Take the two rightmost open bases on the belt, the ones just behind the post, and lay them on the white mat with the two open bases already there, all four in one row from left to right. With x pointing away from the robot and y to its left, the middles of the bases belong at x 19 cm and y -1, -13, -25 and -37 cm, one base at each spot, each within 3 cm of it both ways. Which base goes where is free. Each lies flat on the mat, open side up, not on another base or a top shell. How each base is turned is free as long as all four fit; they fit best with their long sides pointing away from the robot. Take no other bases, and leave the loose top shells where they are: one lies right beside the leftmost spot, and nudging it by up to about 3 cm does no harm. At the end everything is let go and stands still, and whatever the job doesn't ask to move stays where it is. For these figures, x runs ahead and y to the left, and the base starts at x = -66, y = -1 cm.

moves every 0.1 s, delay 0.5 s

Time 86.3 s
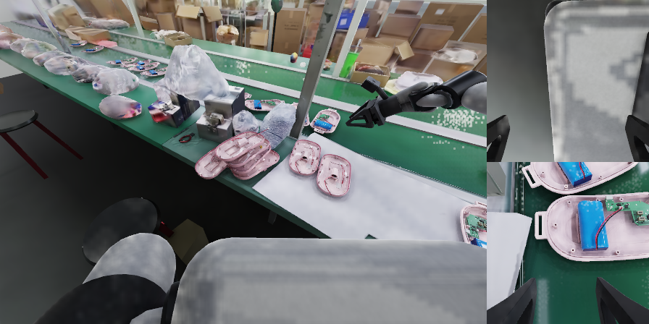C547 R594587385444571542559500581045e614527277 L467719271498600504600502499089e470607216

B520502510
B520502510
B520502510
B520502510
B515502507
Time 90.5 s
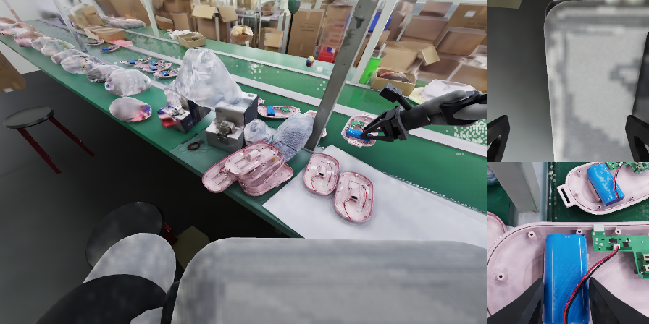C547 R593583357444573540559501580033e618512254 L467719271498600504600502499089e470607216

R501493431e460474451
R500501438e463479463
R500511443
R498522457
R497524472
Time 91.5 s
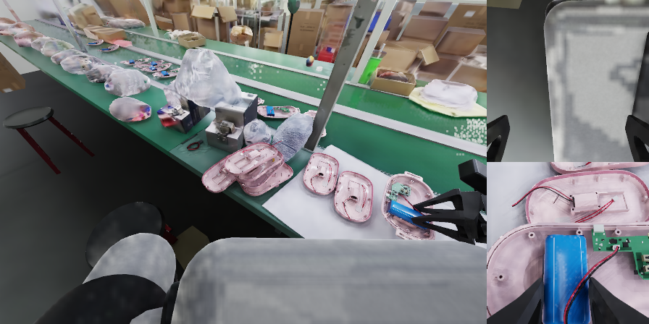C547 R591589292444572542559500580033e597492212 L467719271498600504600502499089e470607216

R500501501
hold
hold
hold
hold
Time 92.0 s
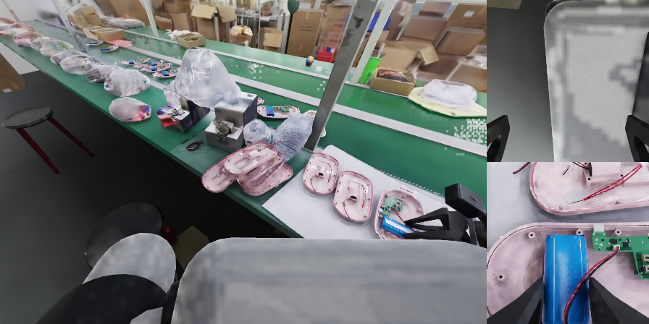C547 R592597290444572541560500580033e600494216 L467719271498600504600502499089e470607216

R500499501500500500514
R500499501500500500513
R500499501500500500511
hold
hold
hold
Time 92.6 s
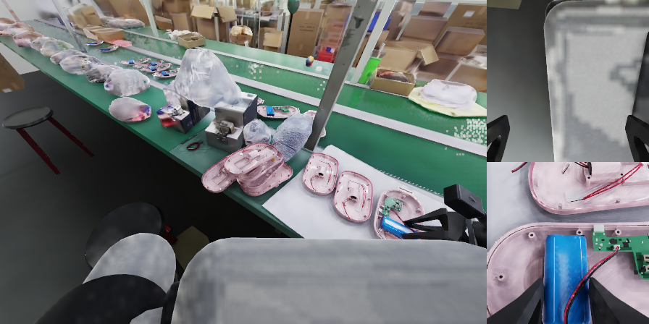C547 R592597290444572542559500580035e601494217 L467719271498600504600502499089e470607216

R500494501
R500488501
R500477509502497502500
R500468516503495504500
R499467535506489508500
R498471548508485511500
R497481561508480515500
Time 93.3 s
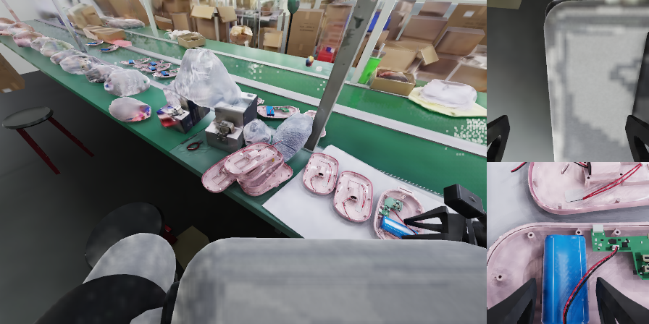C547 R592597290444572541559500581045e601495217 L467719271498600504600502499089e470607216

R492488565508478518500
R490497568505478517500
R488500567503479516500
R487500567502482511500
R486502566501486507500
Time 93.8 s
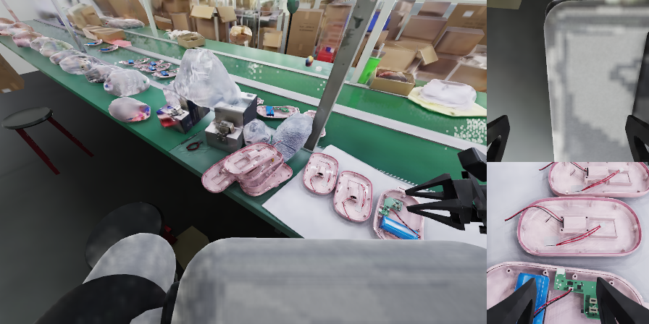C547 R592582308426558534542499591045e607500227 L467719271498600504600502499089e470607216

R482501566499491500500
R481501567499495495500
R478501564499499486500
R476496567500503480500
R475495568500506475500e475500539
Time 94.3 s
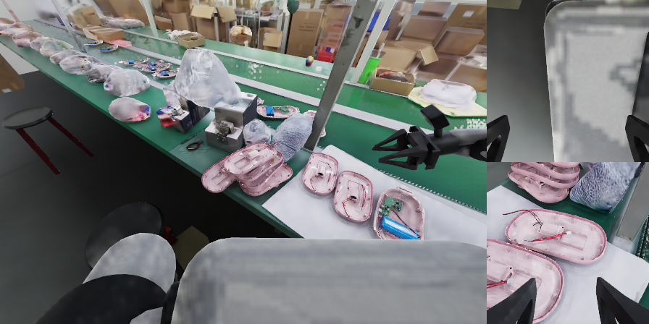C547 R589581342409540510510499599045e618519259 L467719271498600504600502499089e470607216

R473494568499509473500e468497542
R475502555498508476500
R478508546497506480500
R486511532498505487500
R489513521499503492500
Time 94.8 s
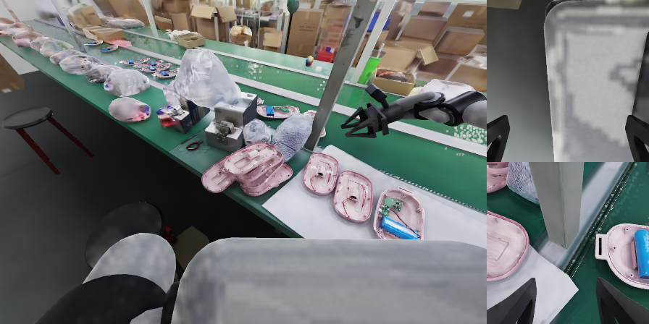C547 R581585374424564508512502599045e610529282 L467719271498600504600502499089e470607216

R495510512500502495500
R501508507500502497500
R502503504
R504501502
R502500501
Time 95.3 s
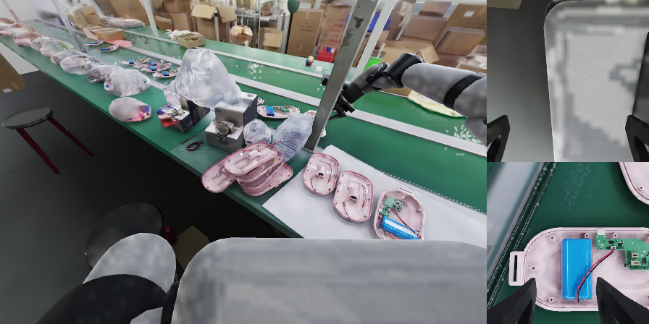C547 R572589393447584511522501598045e596529297 L467719271498600504600502499089e470607216

R501498502
R501498502
R501498502
R502498501
R502498501
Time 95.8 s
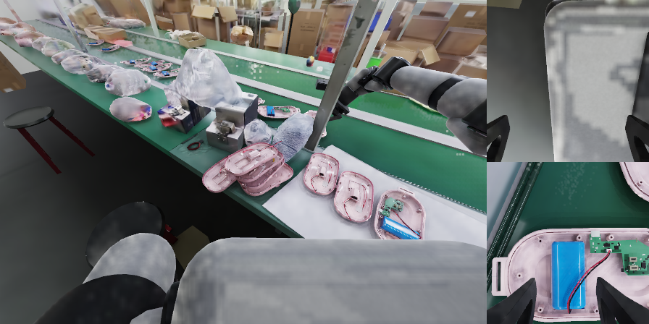C547 R572593395450586512523500597045e593530300 L467719271498600504600502499089e470607216

R501498501
hold
hold
hold
hold
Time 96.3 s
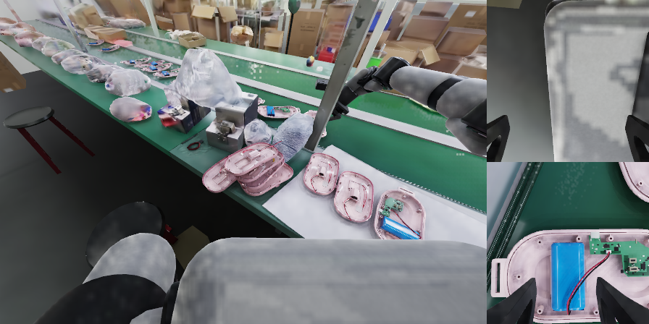C547 R571593396450586512523500597045e593531300 L467719271498600504600502499089e470607216

R502504500
R503509499
R503516499
R502522499
R501520499
R498516499
R497510500
R498507501
R498505500
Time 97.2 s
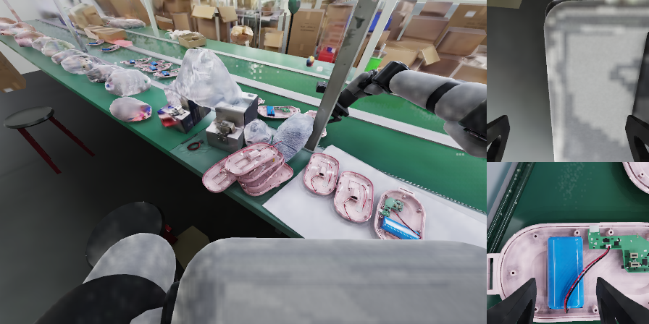C547 R574597396451586513524499597045e592532301 L467719271498600504600502499089e470607216

R498503500
R498502500500500501490
R498502500500500501490
R498501500500500500481
R498501500500500500481
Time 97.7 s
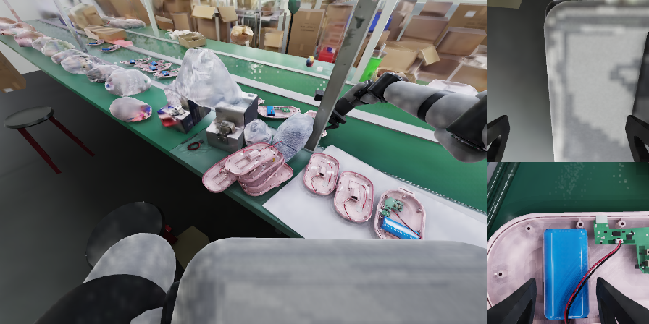C547 R573602396451586512524500597045e592535301 L467719271498600504600502499089e470607216

R498501500500500500481
R498500500500500500490
R498500500500500500490
R499496500500500500490
R499492500
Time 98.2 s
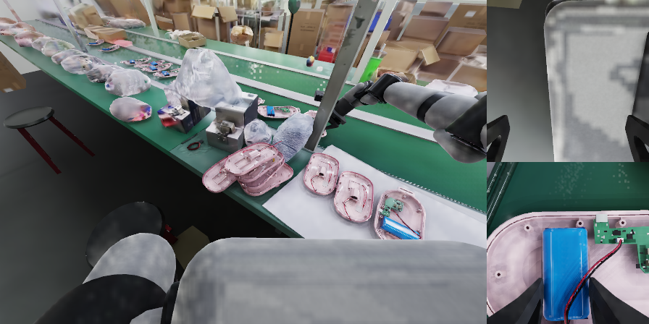C547 R574603396450586513524500597034e592536301 L467719271498600504600502499089e470607216

R501482499
R501473498
R509456494500497501490
R517446489500496501490
R536451478501493500490
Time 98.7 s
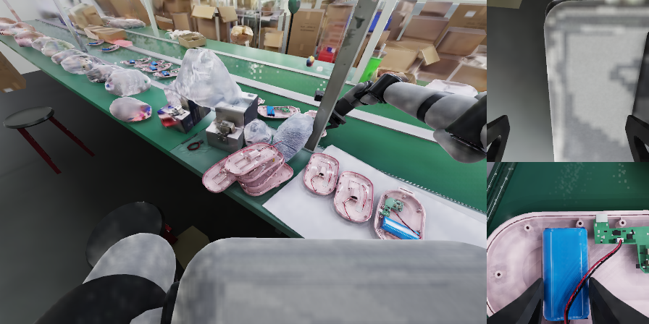C547 R574603396451586513524500597034e592535301 L467719271498600504600502499089e470607216

R548461468501490500490
R557480455499491500490
R556492448498494500490
R544497439498498500490
R536500433498502500490
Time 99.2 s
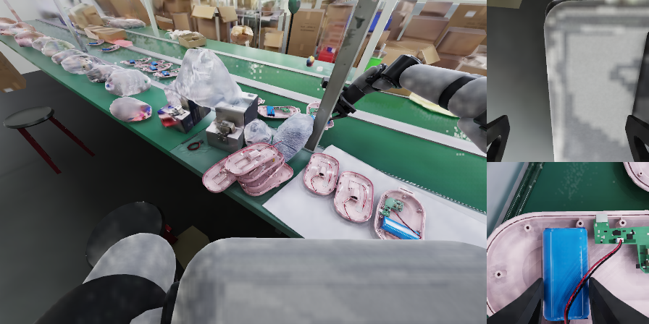C547 R577588393450586511520500598034e596529297 L467719271498600504600502499089e470607216

R530496431500506500490
R527491432501509499490
R521488431502510499490
R517489431502511500490
R514491430501512501490
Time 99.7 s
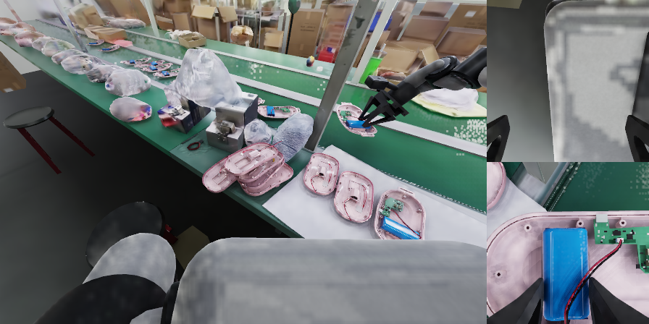C547 R600583365449586503509501600033e611518275 L467719271498600504600502499089e470607216

R513491430501513501490
R510492431501513500490
R509494431501514500490
R509499430501514500490e466482442
R511503429501514499490e461483448
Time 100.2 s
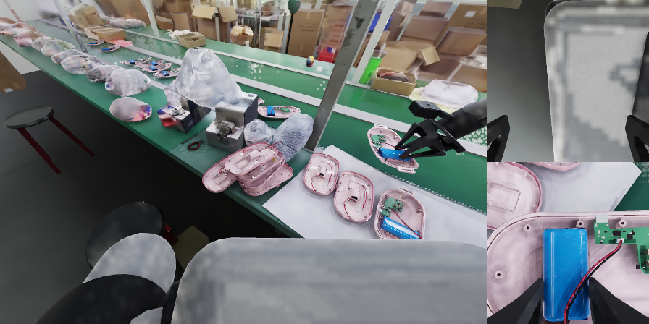C547 R608582334451586511524501597033e615506246 L467719271498600504600502499089e470607216

R510510433499512499490
R508514440500511500490
R505517455501508500490
R503519465501506500490
R502520478500504500490
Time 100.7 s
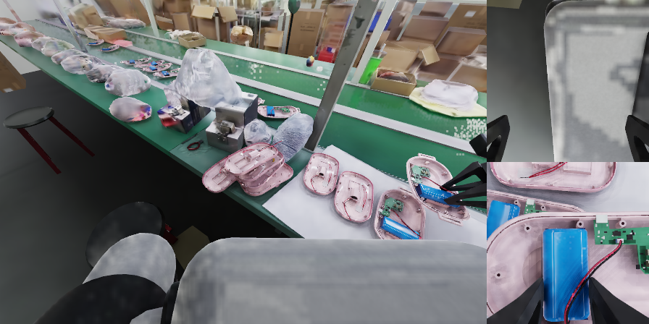C547 R612582300454585523545500589033e604498215 L467719271498600504600502499089e470607216

R503519485500503500490
R501514492
R499511496
R500506500
R500504499
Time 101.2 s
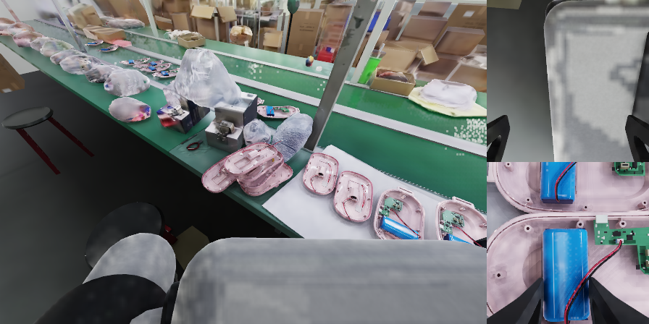C547 R614591276457585530558500582033e593496203 L467719271498600504600502499089e470607216

R499501498
R499500498
R499500498
R499500498
R499500498
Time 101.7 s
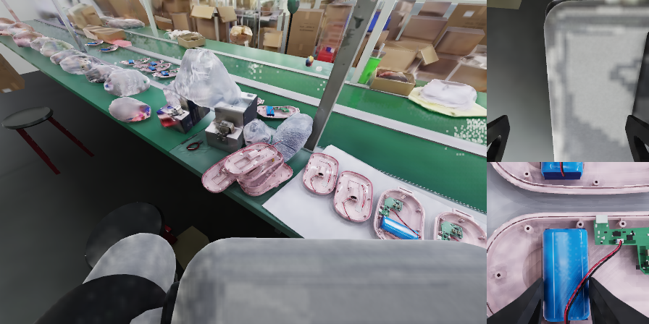C547 R616597273459585531560499580033e595497204 L467719271498600504600502499089e470607216

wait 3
R500499499499500500514
R500499499499500500513
R500499500500500500511
hold
hold
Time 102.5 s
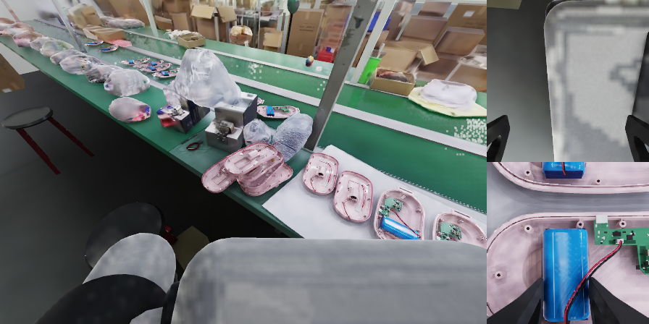C547 R615598273458585531559500580033e595497205 L467719271498600504600502499089e470607216

hold
R499495500
R499490500
R500479500
R501470502
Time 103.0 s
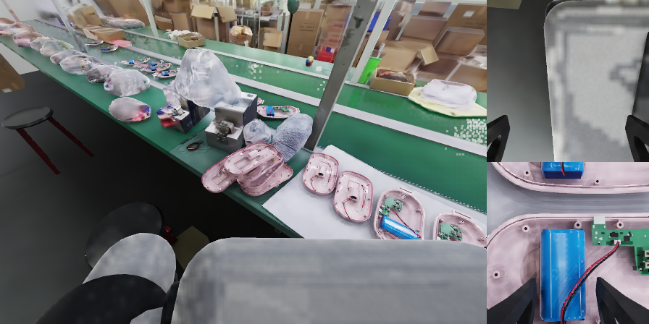C547 R615597273458585531559499580045e594497204 L467719271498600504600502499089e470607216

R501460502
R501453501
R501455502
R500464501
R499476501
R499481503
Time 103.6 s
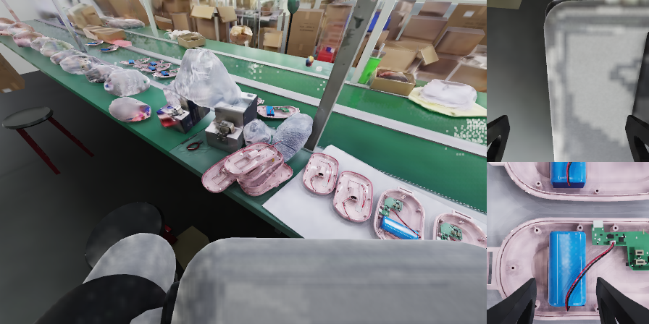C547 R615590272458586529558501581045e590495201 L467719271498600504600502499089e470607216

R498489502
R499491502
R498495502
R499495503
R499496503
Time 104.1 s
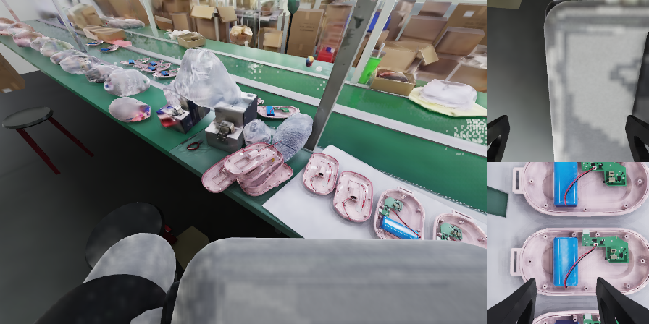C547 R616573272459586530559501581045e582493196 L467719271498600504600502499089e470607216

R499496503
R499496503
R499496503
R499497502
hold
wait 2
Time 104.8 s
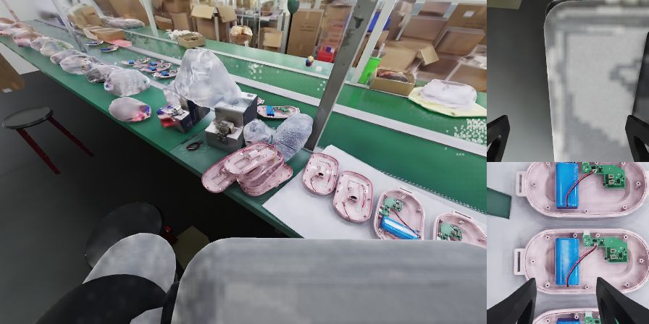C547 R616571272459586530559501580045e581493195 L467719271498600504600502499089e470607216

hold
hold
hold
hold
hold
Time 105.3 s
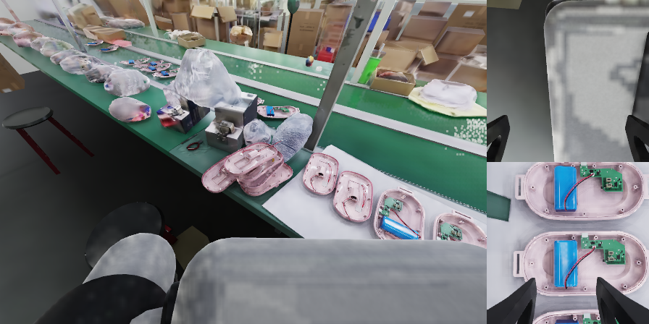C547 R616571273458586531559500580045e581493195 L467719271498600504600502499089e470607216

hold
hold
hold
hold
hold
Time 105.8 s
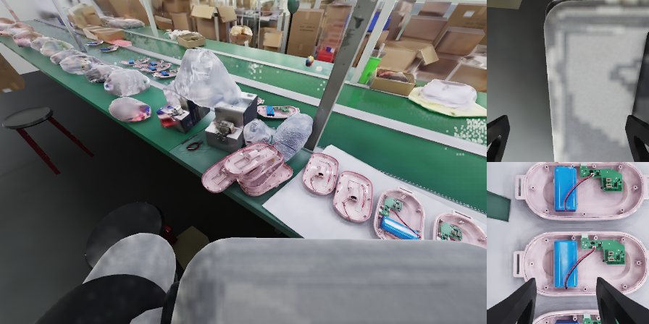C547 R615571273458586531559500580045e581493195 L467719271498600504600502499089e470607216

done
